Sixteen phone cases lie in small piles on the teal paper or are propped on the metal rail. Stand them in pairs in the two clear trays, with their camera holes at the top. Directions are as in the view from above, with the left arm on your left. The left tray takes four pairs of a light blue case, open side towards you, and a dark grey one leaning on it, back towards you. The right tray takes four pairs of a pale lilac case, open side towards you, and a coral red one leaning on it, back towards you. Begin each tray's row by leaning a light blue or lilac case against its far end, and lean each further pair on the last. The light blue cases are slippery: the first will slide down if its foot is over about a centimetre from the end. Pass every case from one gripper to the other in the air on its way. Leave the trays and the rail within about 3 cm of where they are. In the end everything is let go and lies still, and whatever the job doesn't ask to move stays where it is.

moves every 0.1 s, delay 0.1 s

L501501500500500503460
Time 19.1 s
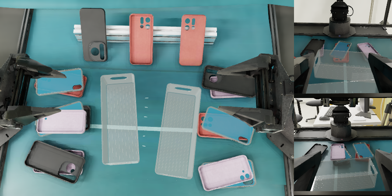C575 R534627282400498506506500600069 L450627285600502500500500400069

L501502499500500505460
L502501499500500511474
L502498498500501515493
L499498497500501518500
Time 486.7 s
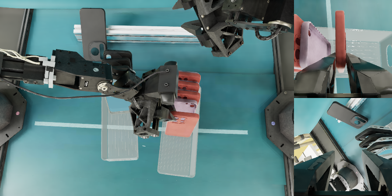C575 R508603321454575548549566443034 L512655279568571484490487401010

R495490500502498503500 L498501502
R495491500502498503500 L498500502
R494491500503498502500 L498501502
R495491502503499502500 L498501501
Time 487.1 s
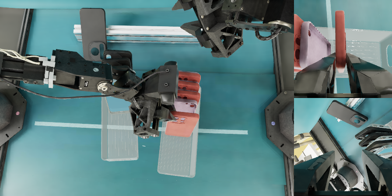C575 R508603320454575547549566443034 L512655279568571484490487401010

R496491502503499502500 L498501502
R495491501503499502500 L498501501
R495490501503499502500 L498501501
R495491501503498502500 L498501501
R495490501503498503500 L499500502
R494490501503498503500 L498500502
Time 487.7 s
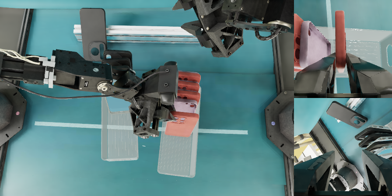C575 R508603321454575547549566443034 L512656279568571484490487401010

R495491501503499502500 L499500501
R496490501503499502500
R495491501503499502500 L499499501
R495491501503498502500 L499499501
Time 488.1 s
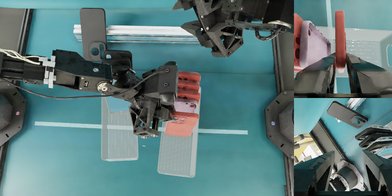C575 R508603321454575547549566443034 L512656279568571484490487401010

R495491501503498503500 L499500501
R495491501503498502500 L499501504499501500490
R495490501503499502500 L499501507
R496491501503499502500 L499504510498500501490
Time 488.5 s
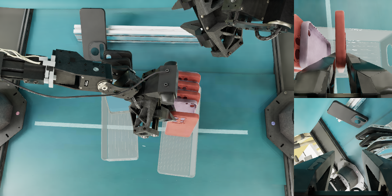C575 R508603321454575547549566443034 L512656279568571483489487401010

R495491501503499502500 L499503507
R495491501503498503500 L499504505
R495490500502498503500 L499503506
R495492501502498502500 L499504507
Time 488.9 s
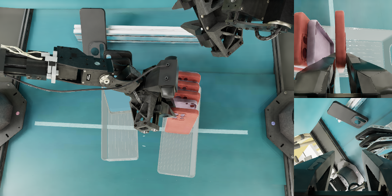C575 R508603321454575547549566443034 L512657282568571482489485402010

R496491501503499502500 L499504506
R496491502503499502500 L499506503
R496490502503499502500 L499507502
R496491501503499502500 L498506501
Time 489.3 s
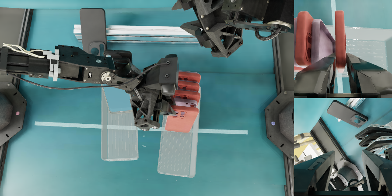C575 R508603320454575547549566443034 L512658283568571482489485402010

R496491501503499502500 L498506501
R496491501503499502500 L499505502
R495491501503499502500 L499506502
R495491501503499502500 L499506501
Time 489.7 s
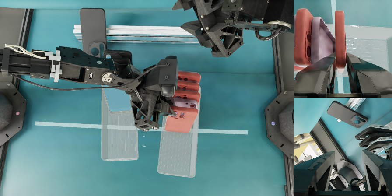C575 R508603321454575547549566443034 L512659283568571482489485402010

R495490501503498503500 L498506501
R495491501503498502500 L499505501
R495491501503499502500 L498505502
R495491501503499502500 L498505502
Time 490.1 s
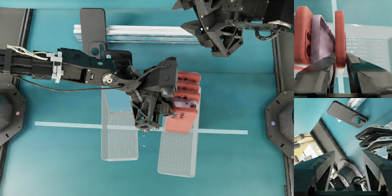C575 R508603321454575547549566443034 L512661283568571482489485402010

R495490501503498503500 L498506501
R495490501503498503500 L500500500
R495491500503498502500 L500500500500500500490
R496492501502499502500
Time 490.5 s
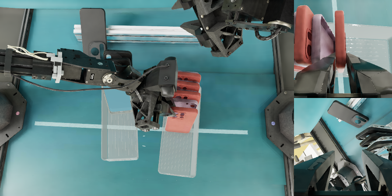C575 R508603321454575548549566443034 L512661283568571482490485402010

R496492501502499502500
R495491500503499502500
R496491501503499502500
R495491501503498502500
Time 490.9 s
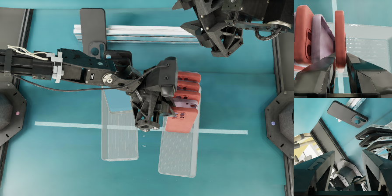C575 R508603321454575548549566443034 L512661283568571482490485402010

R495491500502498502500
R495491501502499502500
R495491501503498502500
R495491502503499502500
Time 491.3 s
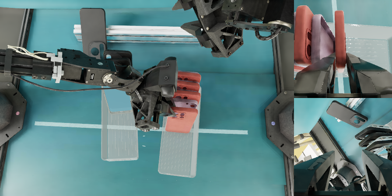C575 R508603320454575547549566443034 L512661283568571482489485402010

R495491501503498502500 L499501500500500500514
R495491501503498502500 L500500500500500500506
R495491502503499502500
R495491501503498502500
R495491501503498502500
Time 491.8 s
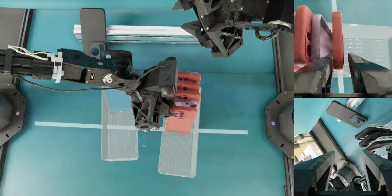C575 R508603320454575547549566442034 L512661283568571482489485402016

R495490502503499503500
R495491502503499502500
R495491501503499502500
R495491501503498502500
R495491501503498502500 L498498500
R495491501503499503500 L497498501
R495491501503498502500 L494494501
R495491501503498502500 L491490503
R495491501503499502500 L486482505
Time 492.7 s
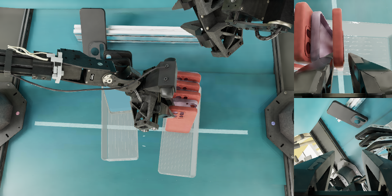C575 R508603320454575547549566443034 L511662283567572481489485402016

R495491501503499502500 L483476507
R495491501503499502500 L479471511497497500500
R495491501503498502500 L477469515494494502500
R495491501503498503500 L479471519491490505500
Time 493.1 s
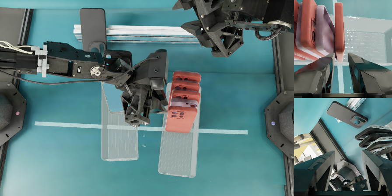C575 R508603321454575547549566443034 L506655286567572481491482402016

R495491501503498503500 L482475522488488507500
R495492501503499502500 L485480522487487508518
R496491501503499502500 L488478523486486506518
R496492501502499502500 L488478521486485506510
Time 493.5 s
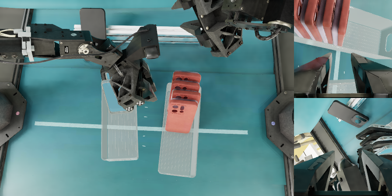C575 R508603321454575548548566443034 L500650293562576480510467406028

R496492501502499502500 L488479520486485506500
R495491501502499502500 L489480519486485505500
R496492501503499502500 L488480519486485505500
R496491501503499502500 L488480518486485505500
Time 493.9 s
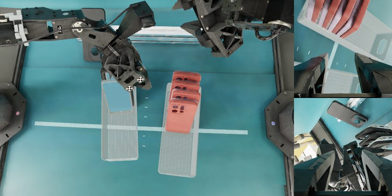C575 R508603321454575547549566443034 L496646300557579477532453418033

R495490501503499503500 L488481518486485505500
R495491501503498502500 L488482517486486505500
R495491501503498502500 L487482516486486505500
R495491501503498502500 L487483516486485505500
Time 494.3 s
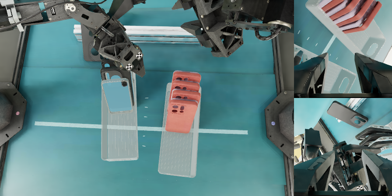C575 R508603321454575547549566443034 L491643307554580474552443436033

R495491501503498502500 L487482515486485504500
R495491501503499502500 L488484515486485504500
R495491501503499502500 L487484514485485504500
R495491501503499502500 L487484514485485504500
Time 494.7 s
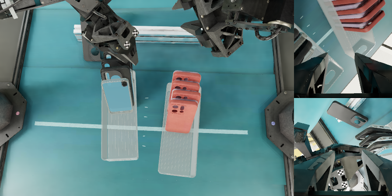C575 R508603321454575547549566443034 L487640313553579469568439459033

R495491501503498503500 L487485512485485504500
R495491501503498503500 L487486512485485504500
R495490501503498503500 L487486512485485504500
R496491501503499502500 L487488511485486504500
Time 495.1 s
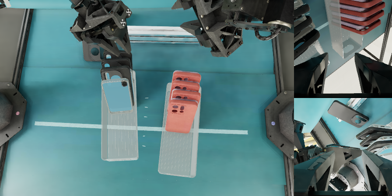C575 R507603321454575548548566443034 L483638318553577465578439486033

R497492501502499502500 L486490511485486504500
R496492501502499502500 L486490510484485504500
R496492501503499502500 L485492509484485504500
R496491501503499502500 L485493509483485504500
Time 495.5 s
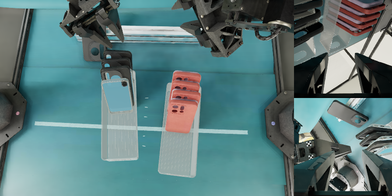C575 R507603321454575547548566443034 L478635324556573461582445513033

R496491501503499502500 L486494508483486504500
R496492501502499502500 L486495508483486504500
R496491501503498502500 L486496507483486504500
R496492501503499502500 L486496508483485503500
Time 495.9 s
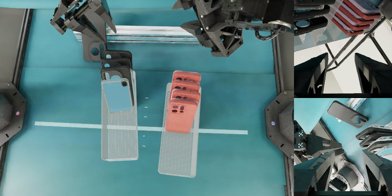C575 R508603321454575547549566443034 L474635328559568457580455539033

R496491501503499502500 L486496508483485503500
R495492501503498502500 L486497507482486503500
R495492501503498502500 L486497507482486503500
R495492501502499502500 L487498507482486503500
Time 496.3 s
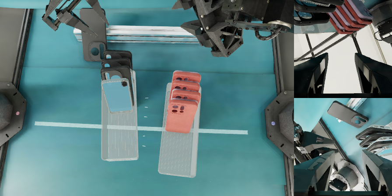C575 R508603321454575548549566443034 L469635332564562455573470562033

R496491501502499502500 L487498507482486502500
R496492501503499502500 L487499507481486502500
R495491501503499502500 L487500508481486501500
R495491501503498502500 L487501508481486501500
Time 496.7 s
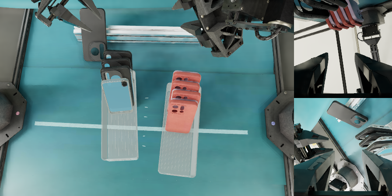C575 R508603321454575547549566443034 L464636336570555455560488579033

R495491501503498502500 L487501508481486501500
R495491501503498503500 L487501508480486501500
R495491501503498502500 L487502508480487500500
R496491501503499502500 L487503508480487500500
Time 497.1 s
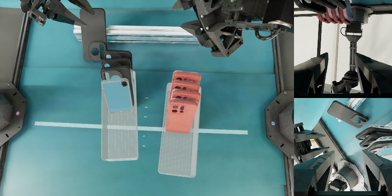C575 R508603321454575548549566443034 L459638341577547457545509589033

R496492501502499502500 L487505508480487500500
R496491501503499502500 L487506509479487499500
R496491501503499502500 L487507510479486499500
R496491501503499502500 L486509510478487499500
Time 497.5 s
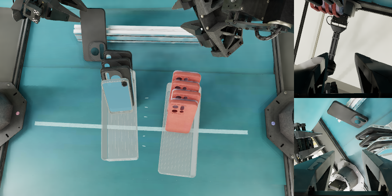C575 R508603321454575548549566443034 L454640344584538461530529591033

R495491500502498502500 L487510511478487498500
R495492500502498502500 L486512511477487497500
R495491501503498502500 L486513512477487497500
R496490502503499502500 L485514512477487497500
